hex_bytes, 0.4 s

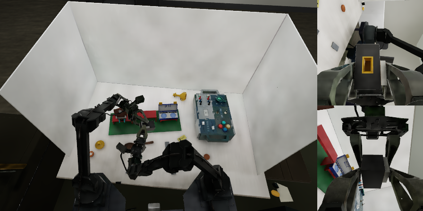R -74 834 432, 15 -9 98, 16 -98 -11, 51. L -64 832 464, 76 20 -62, 16 -98 -11, 51. Camera 1059, 0 82 57, 100 -1 0

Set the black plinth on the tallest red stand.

8068097FD8038068160558068087FF800800800DCF
